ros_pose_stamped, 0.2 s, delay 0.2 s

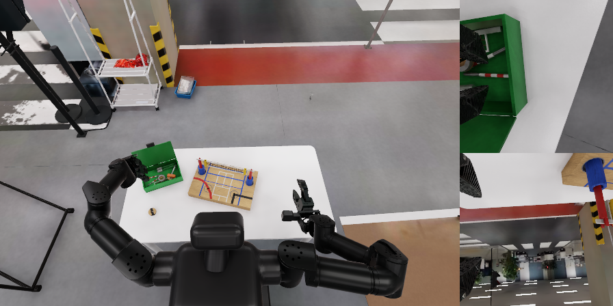R 427 -385 206, 96 9 -26, 27 -6 96, 79. L 566 442 63, 22 -11 -97, 93 31 18, 31. Camera -108 -42 1327, 55 -1 -84, -2 -100 -1
right_pose: {position: {x: 0.4274, y: -0.3849, z: 0.2062}, orientation: {x: 0.560, y: 0.563, z: 0.467, w: 0.389}}
right_gripper: {position: 0.0795}
left_pose: {position: {x: 0.5661, y: 0.4418, z: 0.0625}, orientation: {x: 0.587, y: 0.800, z: 0.020, w: 0.123}}
left_gripper: {position: 0.0313}

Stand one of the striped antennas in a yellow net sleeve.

right_pose: {position: {x: 0.4278, y: -0.3851, z: 0.2068}, orientation: {x: 0.559, y: 0.564, z: 0.467, w: 0.390}}
right_gripper: {position: 0.0799}
left_pose: {position: {x: 0.5690, y: 0.4417, z: 0.0468}, orientation: {x: 0.594, y: 0.795, z: 0.019, w: 0.123}}
left_gripper: {position: 0.0222}
